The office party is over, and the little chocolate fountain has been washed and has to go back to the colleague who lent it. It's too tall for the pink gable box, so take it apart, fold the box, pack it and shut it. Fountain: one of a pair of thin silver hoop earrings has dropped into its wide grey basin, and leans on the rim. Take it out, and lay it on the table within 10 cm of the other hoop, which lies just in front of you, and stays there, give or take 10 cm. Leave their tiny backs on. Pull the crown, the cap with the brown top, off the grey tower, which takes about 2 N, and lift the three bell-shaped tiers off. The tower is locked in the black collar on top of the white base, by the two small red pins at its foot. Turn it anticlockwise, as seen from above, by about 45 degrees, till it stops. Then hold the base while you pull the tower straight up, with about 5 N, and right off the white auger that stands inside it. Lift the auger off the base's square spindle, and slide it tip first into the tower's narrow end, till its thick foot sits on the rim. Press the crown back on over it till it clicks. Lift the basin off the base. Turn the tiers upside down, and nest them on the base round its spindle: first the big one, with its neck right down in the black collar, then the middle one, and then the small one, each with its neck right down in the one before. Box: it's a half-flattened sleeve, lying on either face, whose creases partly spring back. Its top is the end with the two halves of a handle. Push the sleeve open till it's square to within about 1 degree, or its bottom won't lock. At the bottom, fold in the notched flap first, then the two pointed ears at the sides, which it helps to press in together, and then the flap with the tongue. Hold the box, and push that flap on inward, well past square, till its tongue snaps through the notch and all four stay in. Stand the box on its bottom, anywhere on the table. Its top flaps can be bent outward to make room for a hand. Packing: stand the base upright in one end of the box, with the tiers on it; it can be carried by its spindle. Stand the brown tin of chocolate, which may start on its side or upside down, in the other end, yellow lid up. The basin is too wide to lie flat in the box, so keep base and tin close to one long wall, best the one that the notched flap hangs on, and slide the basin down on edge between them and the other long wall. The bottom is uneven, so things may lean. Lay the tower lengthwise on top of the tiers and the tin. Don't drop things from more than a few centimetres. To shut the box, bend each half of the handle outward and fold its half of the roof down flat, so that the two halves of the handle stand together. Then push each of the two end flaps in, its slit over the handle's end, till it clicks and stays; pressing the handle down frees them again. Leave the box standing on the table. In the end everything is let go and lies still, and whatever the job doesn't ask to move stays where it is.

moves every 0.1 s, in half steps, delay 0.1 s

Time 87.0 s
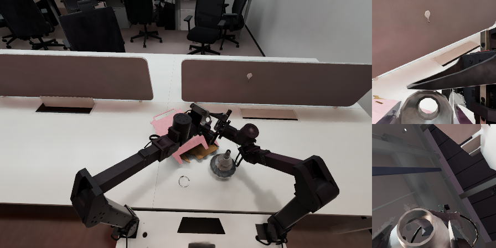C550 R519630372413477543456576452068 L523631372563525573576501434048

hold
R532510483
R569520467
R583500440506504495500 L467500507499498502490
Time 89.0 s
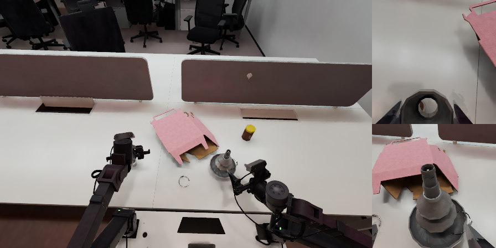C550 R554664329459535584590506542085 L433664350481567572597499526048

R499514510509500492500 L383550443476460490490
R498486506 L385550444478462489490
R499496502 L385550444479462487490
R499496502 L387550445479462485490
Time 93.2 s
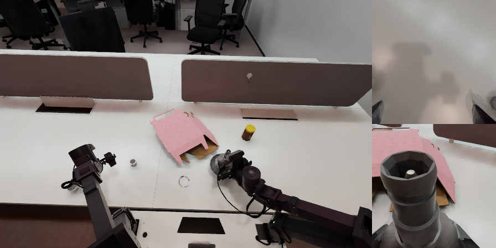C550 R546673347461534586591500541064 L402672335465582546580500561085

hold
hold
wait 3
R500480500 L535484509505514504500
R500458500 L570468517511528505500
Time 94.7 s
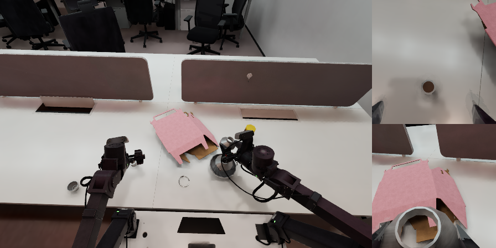C550 R541644355447527580580548537064 L443656343491565575599500512085

R449452543452492621490 L589454523520530502500
R449452543447486618490 L589454523518530501500
R447454542442478614490 L589452525519530500500
R445446542441474612490 L589450525520530498500
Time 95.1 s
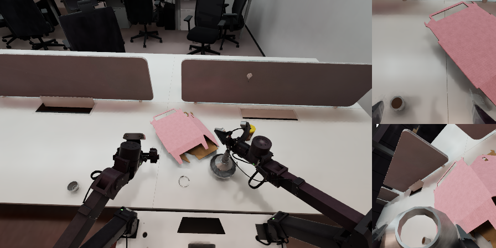C550 R533640363431510572532593518064 L458649347506558581600500493085

R445448536434464605490 L591450524520532496500
R446446532430458598490 L593450524522532496500
R445450521426450592490 L595450523523534494500
R445454515423444587490 L595448523521534494500
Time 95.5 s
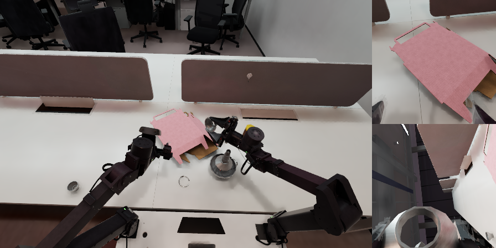C550 R521633371415487551467589468064 L478641351527547584595500470085

R469466507451462556490 L595446523519536491500
R490476499480484525490 L598448522519536491500
R502480499497498510490 L599448520520536489500
R501490502 L600446520520536489500
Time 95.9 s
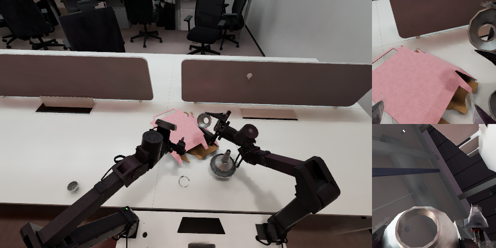C550 R518631371412479543457576451064 L495634355546537580587499450085

R501490502 L599444520520536489500
R501494502 L599444518521538487500
R501496502 L562462509515524492500
L527476502509512497500
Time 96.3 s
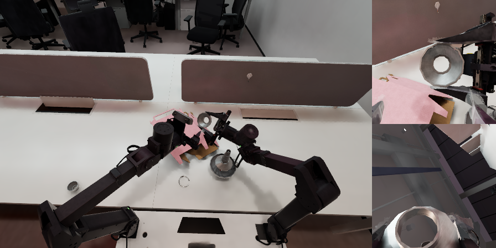C550 R518630371413478543457576451064 L509628358562528573577499436085

L506486500505504497500
L504488501
L504492499
L502494499
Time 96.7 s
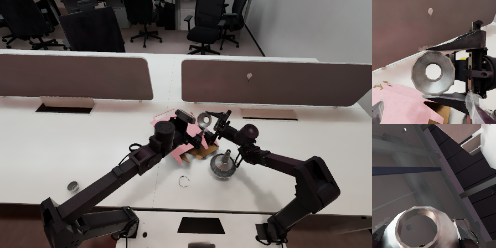C550 R518630371413478543457576451064 L510626358563527573576500435085

L502494501
L502496501
hold
hold
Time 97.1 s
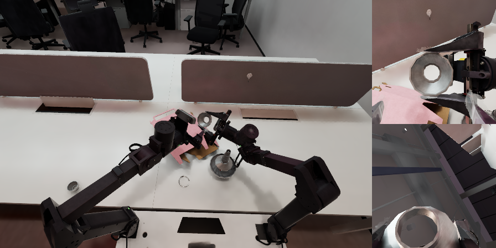C550 R518630371413477543456576452064 L510626358563526573575500434085

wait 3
L522508525
L541516550499502502500
L544520553
L537514543
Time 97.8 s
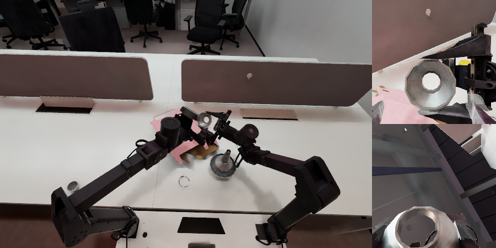C550 R518630371413478543456576452064 L516629365564528572575500434085

L531506535
L527506533
L517504520
L506500508
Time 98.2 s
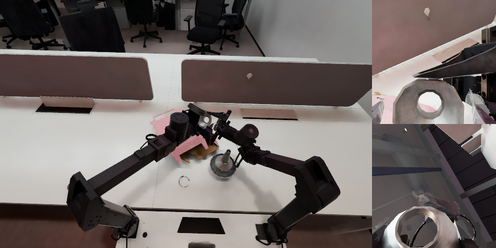C550 R518630371413478543456576452064 L522631371564527572575500434085

L500496500501500498469
L498498499501500498469
L498500499500500500480
L498500501500500500491
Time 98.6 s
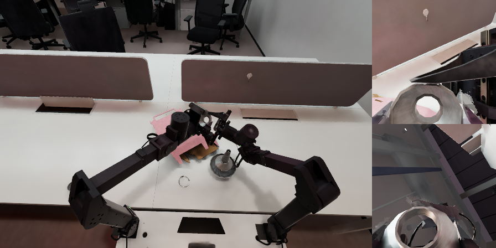C550 R518630371413477543456576452064 L522630371565526572574500433064

L496500501500498500491
L496500501500498500490
hold
R500500500498500499522
R500500500498500499522
R500500500498500499516
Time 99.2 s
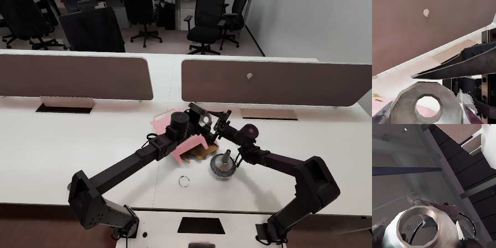C550 R518630371413478544456576451083 L521630371564526572575500434064

hold
R535508481
R569516465
R581504435506502495500 L471500506
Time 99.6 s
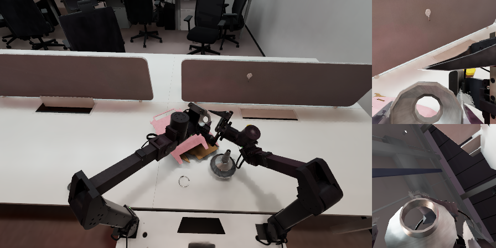C550 R527631367414479546455575452085 L520630371564526572575500434064

R574488414509504490500 L437500514498498501490
R563506402533520466500 L401520508490484505490
R560542407549540442500 L387546493484474510490
R557564417559546422500 L379566484478466512490
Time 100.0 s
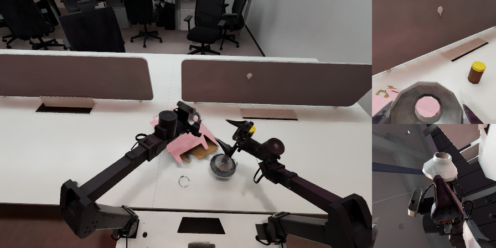C550 R540631348418485555469592477085 L502634372555533577582499443064

R555568423562546412500 L377568483476460511490
R552572426558536405500 L376568483476460511490
R551574430552530397500 L376570483474460511490
R549576435547524393500 L376570483474460509490
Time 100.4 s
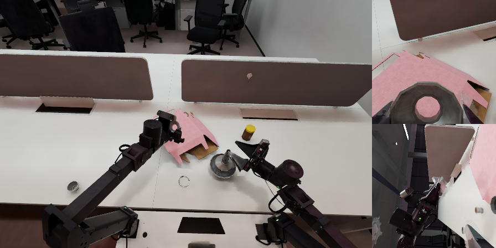C550 R550638333429504571523596517085 L479646368531547582594498466064

R548574439546522391500 L376570481475460507490
R536580463547516389500 L375568478474460504490
R527586485547512387500 L377568479474460504490
R515594507545506386500 L378566475474460503490
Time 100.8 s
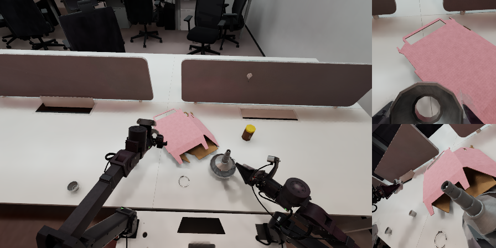C550 R555651325445524580576553537085 L455658365507560580600498492064

R507598519543502388500 L377564471472460502490
R498612527531500413500 L378558467473460498490
R491620529524500442500 L379556463474462496490
R492574519513498472500 L380558461475464494490
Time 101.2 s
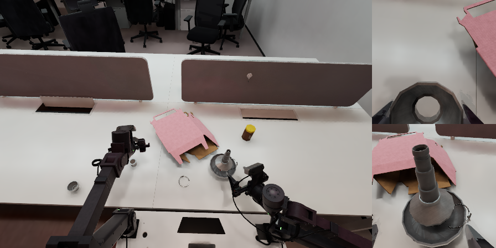C550 R555673329460536585591503541085 L430668359487571569598498521064

R495518509509498492500 L380558461475464494490
R495490503 L382558462475464492490
L382556462475464492490
R498504499 L381550464478464491490
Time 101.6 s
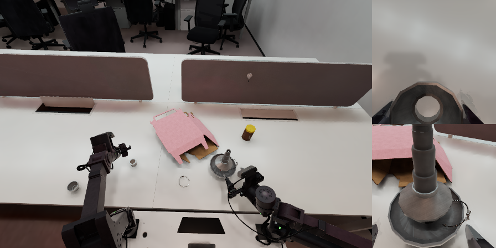C550 R554673330460533586591501542085 L406678352474582552589498546064

R498506499 L381548466478464489490
R498504499 L381550466481464488490
L383552464481464488490
L418552475486474490490
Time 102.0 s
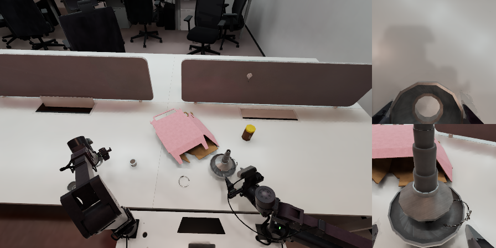C550 R554674330460533586591501542085 L386686346470588536576499565064

L450552485492484493490
L481552494495494496490
L490552497
L499534498
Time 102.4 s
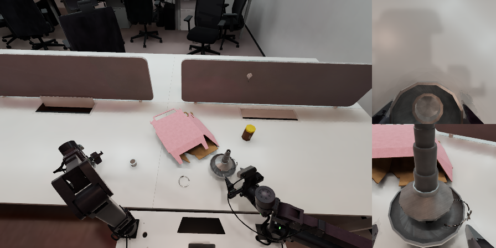C550 R554674330460533585591500542085 L380697344471591531572500569064

L498514499
hold
L501504498
L501504498
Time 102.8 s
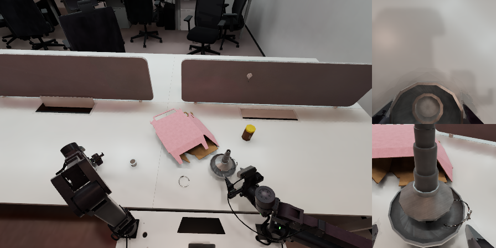C550 R554674330460533585591500542085 L379697345470590531572500569064

L501504498
L501504498
hold
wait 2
R488510526 L501500498500500500523
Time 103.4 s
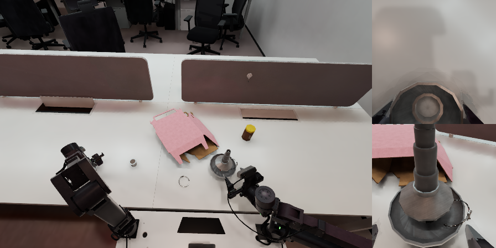C550 R554674330460533585591500542085 L380698345471591531572500569064

R476522551 L501500498500500500523
R472518558 L500500500500500500516
R470506551505498506500
R475502542505498506500 L506466495
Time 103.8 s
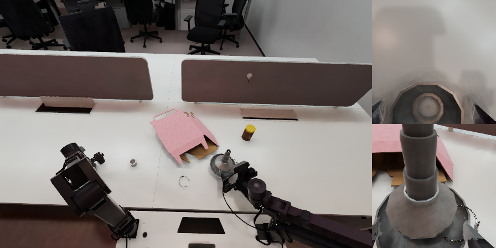C550 R550680340462537585591499541085 L380697344471591530572500570085

R478498539505498506500 L511430493
R480498538505500506500 L539412502505510504500
R481500536 L569418506507520504500
R489496524 L607436520510532507500
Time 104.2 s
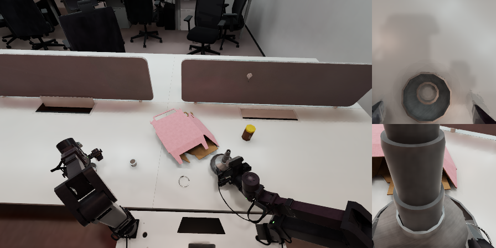C550 R547682346461535585591500541085 L388681345469588537577500564085

R495492511 L627448530515540511500
R499492504502498501487 L634452535517542512500
R499494502502500501487 L629450535520542510500
R498496501502500501490 L576470519511524505500
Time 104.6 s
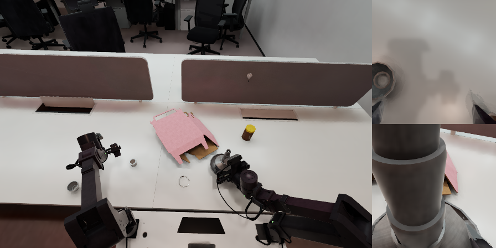C550 R546682347461535585591500542082 L410672352476581553591500542085

R499496502502500501490 L528492504504508501500
R499496502500500500490 L501504498
R499496502
hold
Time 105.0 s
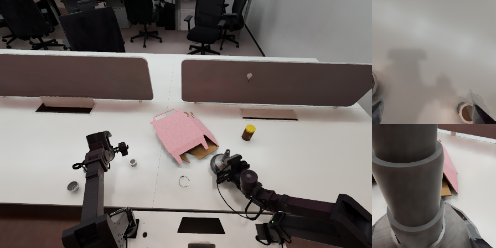C550 R546681347461534586591500542082 L414671352477580555592500539085

hold
hold
R501480498 L534484504506512502500
R501460498 L571466507513524504500
R502430499 L592456507518530503500
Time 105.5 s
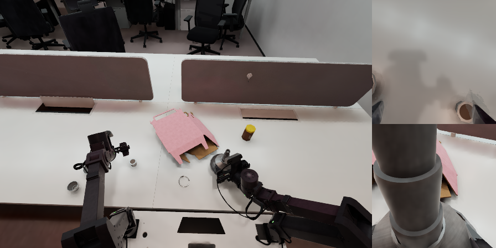C550 R546677347460533586591500542082 L419668353480577560595500532085

R503416497 L591460505516530503500
R503408497 L589462504516528503500
R504414495 L589460504516528503500
R504414499494500500490 L588458506516528501500
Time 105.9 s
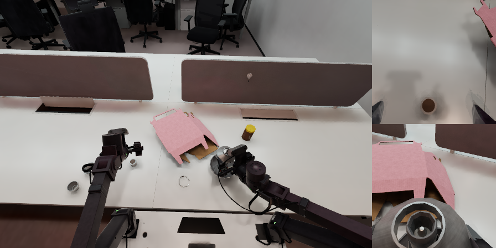C550 R546655348459532585590501543082 L440659354494569572600499509085

R505408506495502503490 L588456508518528501500
R487432523480502544490 L587450510521528500500
R468460536466498584490 L588448512521528498500
R456476543457496608490 L589446510522528496500
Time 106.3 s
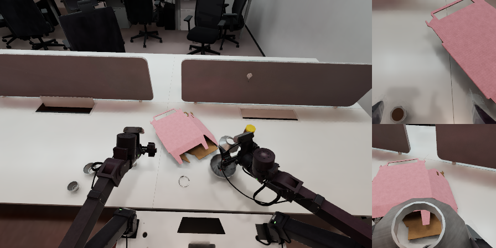C550 R544645352454531583588526540082 L455653354508562578600499491085

R449460543458496617490 L589448510522528496500
R447454542454490618490 L591448511520528496500
R449454543448484616490 L591446511520528496500
R448454541443476612490 L591446511521528494500
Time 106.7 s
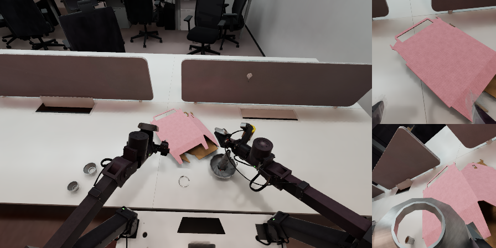C550 R534640362432512573538590520082 L475644356527551581595499469085

R447448538441472610490 L591446511523530492500
R444450533436464602490 L591444511522530490500
R447450530431458596490 L593442510522530490500
R447454522429452589490 L596442506522532488500
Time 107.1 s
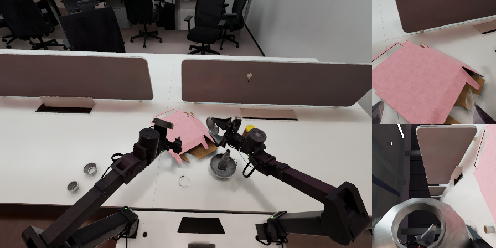C550 R524634370418492556477595481082 L491636357544540580588499453085

R448458513426446586490 L596444506521532487500
R468468503454464555490 L596442506521532487500
R489478496480484525490 L597440505521532487500
R499484496498496508490 L562458502515522492500
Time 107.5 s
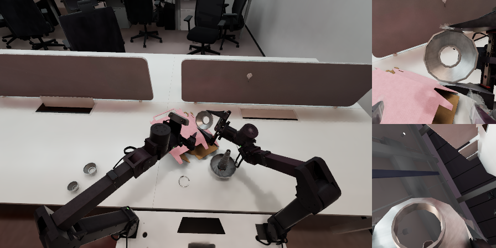C550 R518630371413479544457576451082 L508628358561529574577499437085

R501492498 L525474499510510495500
R501494498 L506486500505502497500
R500496500 L504488501
R500496500 L502490501
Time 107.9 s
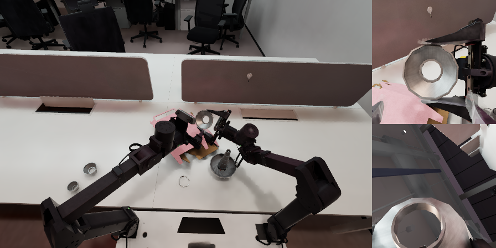C550 R518630371413479544457576451082 L510627358563528573576499435085

L501490502
L501490502
L502494501
hold
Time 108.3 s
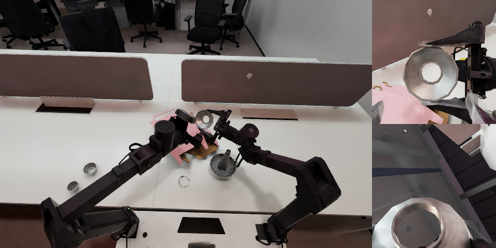C550 R518630371413478544457576451082 L510626358563526573576500435085

hold
hold
L522510525502502501500
L541518552
L546522554
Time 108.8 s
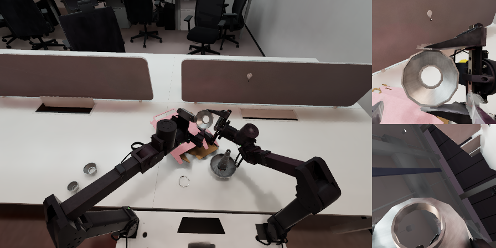C550 R518629371413478544457576451082 L514628363563527573575500434085

L538512547502502501500
L533504537
L529506534
L518504518
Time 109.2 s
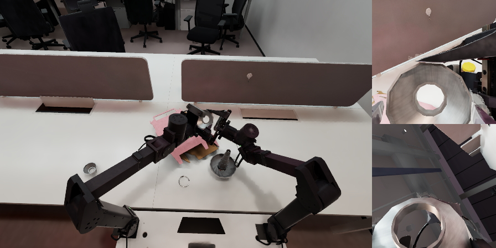C550 R518629371413478544457576451082 L521631371563527573575501434085

L506498506
L500494500501502498487
L500496500501502498487
L498498501500500500490
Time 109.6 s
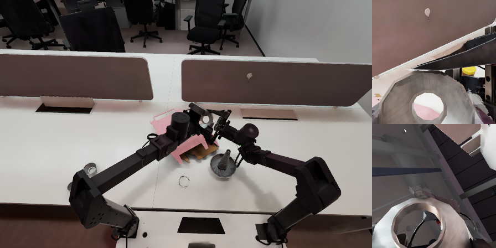C550 R518629371413478544457576452082 L522631372564526572575501434082

L500498500500500500490
L498498501500500500490
L498500501
R500500500500500500514 L498500499
R502500501500500500506
R539510483500500500505
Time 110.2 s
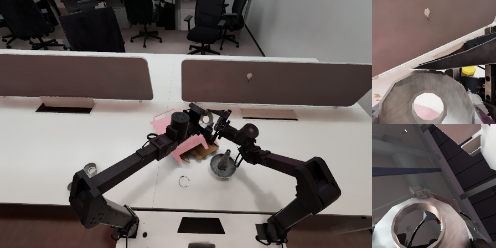C550 R518629371413478544456576452087 L522631372564526572575501433082

R574520462
R590504438506502487500
R589486422514504475500
R566494443524504461500 L485500502
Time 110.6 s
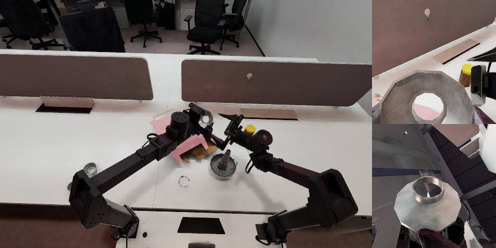C550 R534627361413480545460581457087 L522631372564526572575501433082

R547522477525506451500 L467500507
R537538495523506444500 L458502508498498501490
R538530493528506444500 L461504505
R541530489530500444500 L456518495493494504490
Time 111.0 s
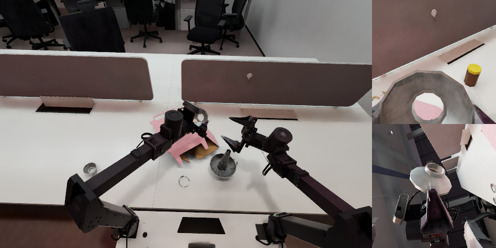C550 R543629358412500547486596474087 L514630373562527574576501435082

R541532489530494444500 L448530486490486505490
R541530488530488444500 L443538481488482507490
R543530484531486447500 L441540482486478506490
R543530482530480449500 L441540482486478506490
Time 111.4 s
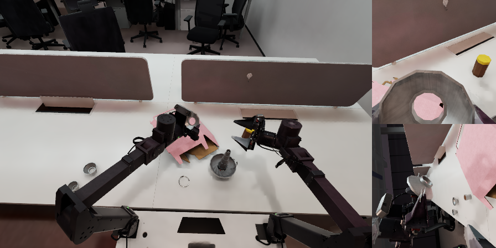C550 R552631357414520547520598494087 L504635370554533577582500443082

R546532480529474452500 L441540482486478506490
R544530478529468452500 L439542481486478506490
R542528477529466454500 L439542479486476506490
R543524476533462462500 L441542480486476504490
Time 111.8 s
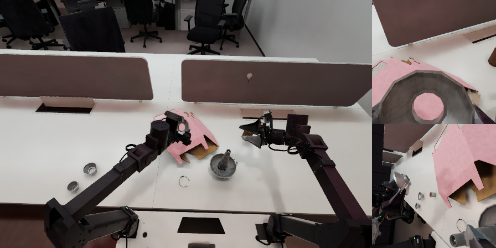C550 R562635355417540538550584521087 L492642366540542582590500456082

R543524476535458469500 L441542480484476504490
R541520475537456474500 L439542479484476504490
R537516474539456474500 L439544479484476504490
R524520476541456481500 L439544479484476504490
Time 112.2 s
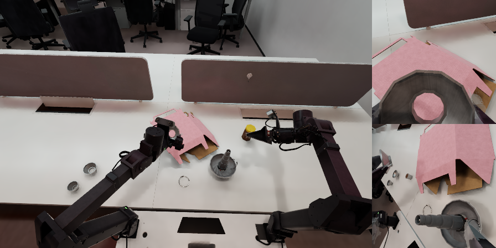C550 R570638353417548530556567548087 L482647362529548583595499468082

R515530479540454485500 L440544477484478504490
R511536485539454489500 L440542477484478504490
R511534485541456489500 L440544477484476504490
R498554485562444494500 L418556469479468502490
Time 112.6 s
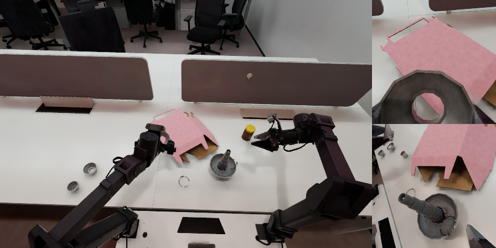C550 R573644352415550520544545577087 L471654358516556581598498482082

R488576486582432500500 L394568457474460503490
R484572491575440508500 L404560458474462503490
R485548493564454515500 L428548463479470500490
R485534493555462519500 L440538469484476499490
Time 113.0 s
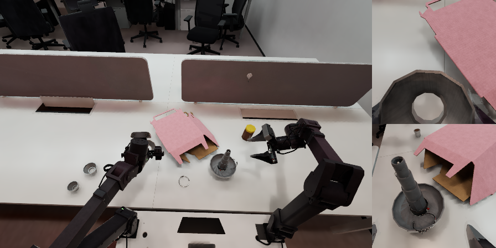C550 R572658350411544509511503599087 L454663352498566575600498504082

R486534492549466517500 L440540469484478499490
R482566490544462522500 L421550457478470497490
R476596489537456524500 L400560444475462494490
R474622488484472510500 L388564436471458493490
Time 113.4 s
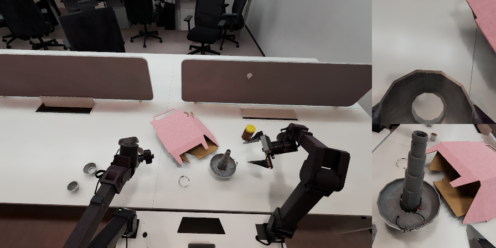C550 R570672350406533496487474596087 L438670345484573566597497526082

R475626486440490492500 L390564435471460491490
R485580489443498487500 L392564436472462489490
R493530489466502494500 L394564436472462487490
R499494491485502500500 L395564439475462486490
